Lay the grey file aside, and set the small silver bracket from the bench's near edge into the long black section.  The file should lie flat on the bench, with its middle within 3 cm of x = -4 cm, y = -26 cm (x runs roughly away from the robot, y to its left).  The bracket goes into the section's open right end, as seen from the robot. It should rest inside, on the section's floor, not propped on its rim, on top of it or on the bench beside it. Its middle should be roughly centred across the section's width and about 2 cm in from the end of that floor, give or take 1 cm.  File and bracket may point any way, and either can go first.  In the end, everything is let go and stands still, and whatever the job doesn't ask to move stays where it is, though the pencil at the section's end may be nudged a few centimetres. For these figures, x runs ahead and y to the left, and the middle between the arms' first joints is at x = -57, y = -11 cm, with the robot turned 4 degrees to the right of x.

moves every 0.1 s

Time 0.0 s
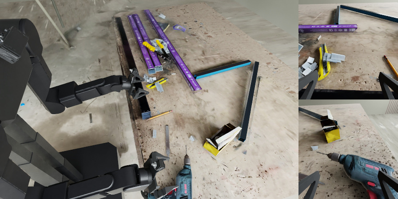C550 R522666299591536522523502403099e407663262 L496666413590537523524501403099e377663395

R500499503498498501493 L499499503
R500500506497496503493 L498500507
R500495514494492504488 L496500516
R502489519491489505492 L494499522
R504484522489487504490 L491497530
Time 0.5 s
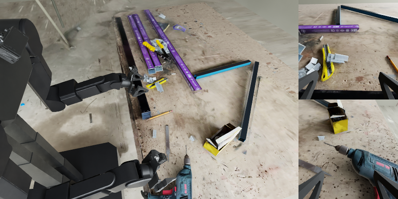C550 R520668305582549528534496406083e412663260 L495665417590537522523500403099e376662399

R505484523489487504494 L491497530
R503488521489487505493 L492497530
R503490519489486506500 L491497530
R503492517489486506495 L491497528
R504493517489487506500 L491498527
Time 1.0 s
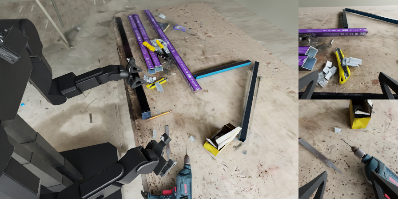C550 R520664315567566535557484419072e427660257 L492661429591535522523501403099e373659407

R503497517489487507494 L493502520
R503500517489487508500 L493505516
R504504514488488508494 L495507508
R504504515488487508500 L496506506
R503504514488487509494 L496507504
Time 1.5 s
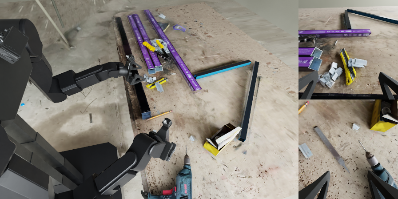C550 R519663324548581534577480440063e443655258 L492660433591535522523501403099e372658409

R504503513488488509500 L496506504
R504504514488488509494 L496507504
R503505515488488509500e541476500 L496507504
R503504516488488509494e548467493 L496507504
R505504510486487508500 L496507504
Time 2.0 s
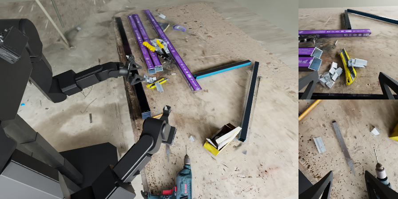C550 R517663334526593527592485464053e463644259 L491660433591535522523501403099e372658409

R506505508486488508494 L496507504
R506506508485488508500e555441497 L496506503
R505509508485488508495e547446508 L497504502
R509511505484489506500 L499501501
R506519504488492506500
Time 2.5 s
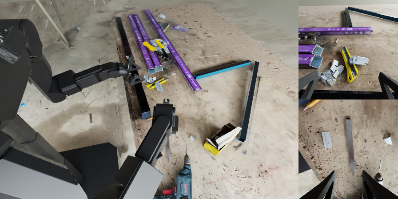C550 R518665340509599509599492488045e485621261 L490662434590537522524501403099e372658409

R503523506492495505500e516481519
R500521506495497505500e514481515
R507513500494497502500
R507508501497499502500
R503509503498500502500
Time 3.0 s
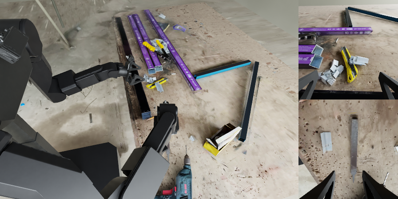C550 R517673342503600502600498495045e490615268 L490662434590537522524501403099e372658409

R502509502498499501500e510482509
R502509502e512477509
R508506496495498499500
R506506498
R505508498
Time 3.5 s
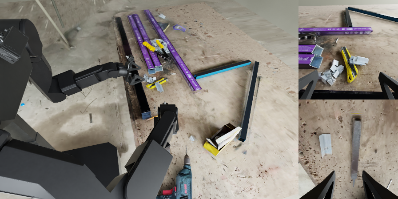C550 R517676343501600500600499497045e493610271 L490662434590537522524501403099e372658409

R502504501e505490505
R502502500e505489504
R506499497
R506498498
R504499498
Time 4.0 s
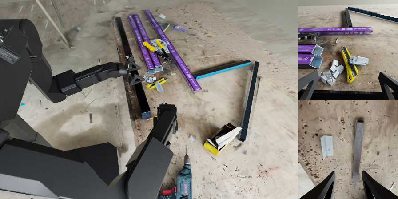C550 R517677344500600500600500498045e494608272 L490662434590537522524501403099e372658409

R505499498
R504499498
R504499498
R504499498
R504499499
R504499499
R504499499
R504499498
R504499498
R504499498
R503500498
R503500499
R503500499
R503500498
R508507496
R513514493499502500500
R512521492498503500500
R507522496
R500520499e501499510
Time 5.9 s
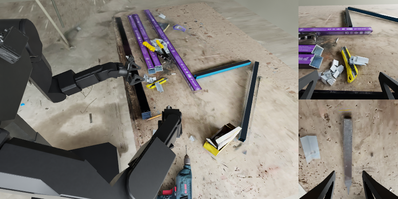C550 R522683343501600501600499496045e494608274 L490662434590537522524501403099e372658409

R497519499e501499509
R498515497
R503508500
R501509501
R499510500
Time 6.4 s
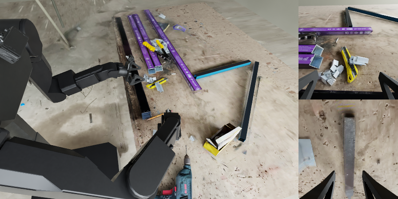C550 R521688342500600501600500496045e494608276 L490662434590537522524501403099e372658409

R498510499
R498512499
R497512499
R495510499
R494508499
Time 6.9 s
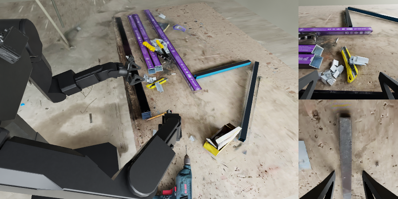C550 R522689342501600501600499495045e494608277 L490662434590537522524501403099e372658409

R494508499
R494508500
R494508500
R495508499
R494508500
R494508499
R494508499
R494508499
R494508499
R494508499
R494508499
R494504499499500501479
R495501499499500501479
R495501500500499501466
R496502500500499501478
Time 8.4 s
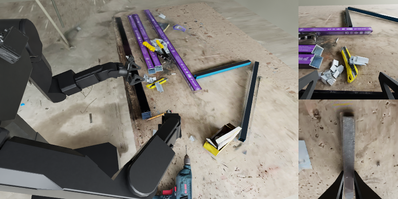C550 R522689342501600500600499495016e494608277 L490662434590537522524501403099e372658409

R497502500500500501485
R497502499501500501485
R497502500501500501485
R500498500
R504494499
R506488498
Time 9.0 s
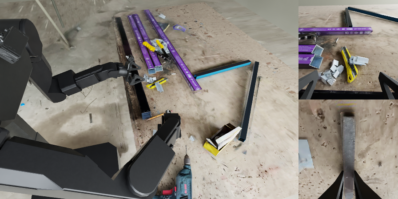C550 R521689342500600499600500497016e494608277 L490662434590537522524501403099e372658409

R507484498
R514475494501502499490
R518468489501503498490
R522475484501505498490
R521486484502506499490
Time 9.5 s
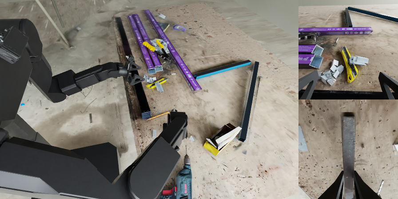C550 R527681337500600499600500492016e495604273 L490662434590537522524501403099e372658409

R514495488501505500490
R512504490501504500490e502493499
R511509492501504499490e502495503
R511510489498503499490
R508506494
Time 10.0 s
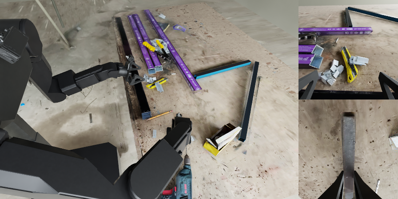C550 R531685333500600500599500487016e495603273 L490662434590537522524501403099e372658409

R506506496
R503506501
R501507502
R501506501
R500508499
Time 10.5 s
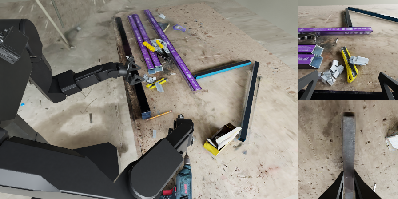C550 R533686333500600501599500486016e496603274 L490662434590537522524501403099e372658409

R499510499
R497510500
R497508500
R498505500
R499503500
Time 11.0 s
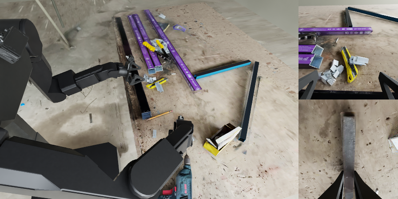C550 R532689333500600500599500486016e495604275 L490662434590537522524501403099e372658409

R498503500
R498503500
R498503500
R498503500
R498503500
R498503500
R498503500
R499502500
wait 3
R500500500500500500515
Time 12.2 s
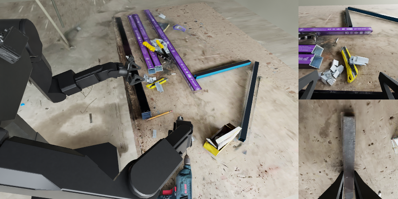C550 R532689333500600500599500486016e495605276 L490662434590537522524501403099e372658409

R500500500500500500515
R500500501500500500513
hold
hold
hold
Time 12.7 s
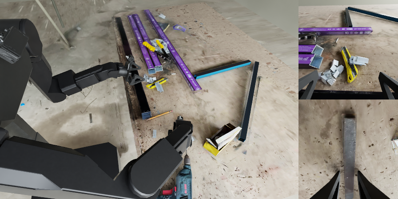C550 R532689334500600500599500486029e495604276 L490662434590537522524501403099e372658409

hold
R504496499
R508492498
R507483500
R505475501
R495465509507500498500
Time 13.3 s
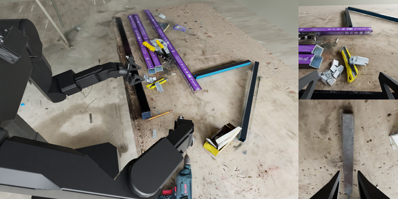C550 R532686333499600499599501485029e495604275 L490662434590537522524501403099e372658409

R485459514512498497500
R474467516515496498500
R467476521518495498500
R470485518514495499500
R465492513513495500500
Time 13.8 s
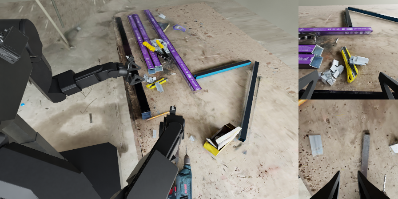C550 R522675341502598522599500488029e493604261 L490662434590537522524501403099e372658409

R466489514515497498500
R470488510512497499500
R469490511513496499500
R472489513514497498500
R472491508511497500500
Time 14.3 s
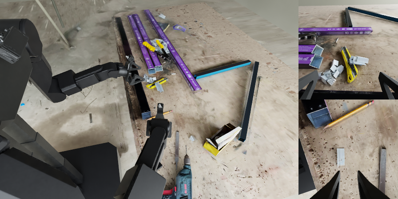C550 R509673347504590543600500491029e489609253 L490662434590537522524501403099e372658409

R479500506507497500500e490515490
R488505504505498499500e491514495
R489508503504499501500
R491506502503499500500
R495503501
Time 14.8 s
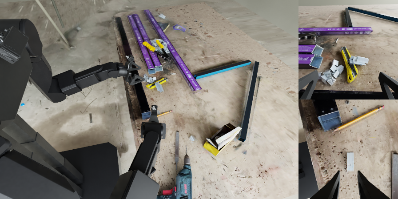C550 R504676349504587549600500493029e486615251 L490662434590537522524501403099e372658409

R495504500
R497504500
R498506499
R497507499
R497508499
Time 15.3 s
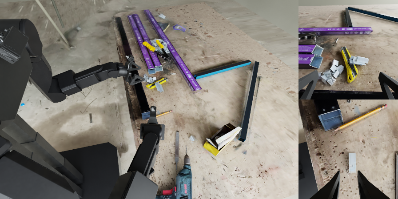C550 R504678349504586550600499493029e485616251 L490662434590537522524501403099e372658409

R498505499
R499502500
hold
hold
R499508501
R500513501
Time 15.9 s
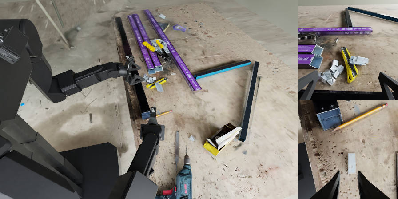C550 R504680349504586551600499493029e485616252 L490662434590537522524501403099e372658409

R498516500
R499513499
R500509499
R500508500
R499509500
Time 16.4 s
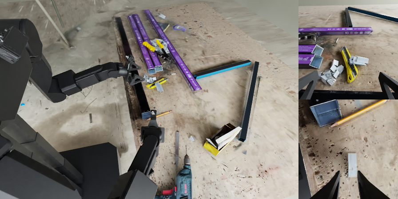C550 R504685349504586550600499493029e484618253 L490662434590537522524501403099e372658409

R498509500
R499508499
R499507499
R499505499
R498503500
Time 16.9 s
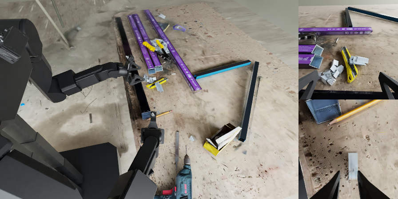C550 R504687349504586550600500493029e484619254 L490662434590537522524501403099e372658409

hold
hold
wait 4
R500500500500499500471
R500500500500499500471
R502499500500500500485
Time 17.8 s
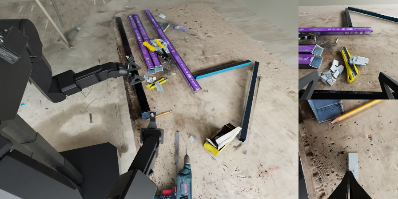C550 R503688349503587550600500494001e484619254 L490662434590537522524501403099e372658409

R502499500
R502498500
R502498500
R506494500
R510490499
R509484502
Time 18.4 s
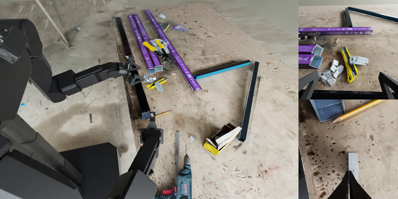C550 R503688349502587549600501495001e484619255 L490662434590537522524501403099e372658409

R506479506
R499470517500497498500
R491462527501492499500
R487464537501486498500
R486475535499482498500
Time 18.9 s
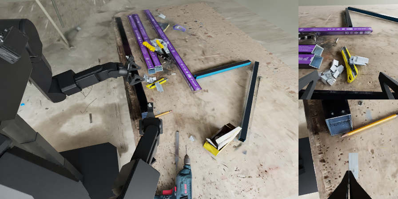C550 R499679357497589545600500507001e488616260 L490662434590537522524501403099e372658409

R487487530498483499500
R494495524497487499500
R502497512497494498500
R506502509e501501511
R505506507500499499500e499504509
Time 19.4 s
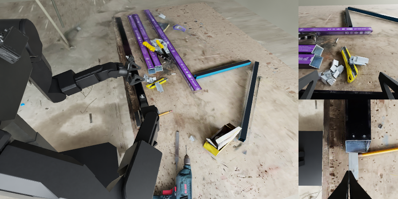C550 R495679366490591541597500524001e491614272 L490662434590537522524501403099e372658409

R503509509
R500508507
R500507504
R501506502
R501507502
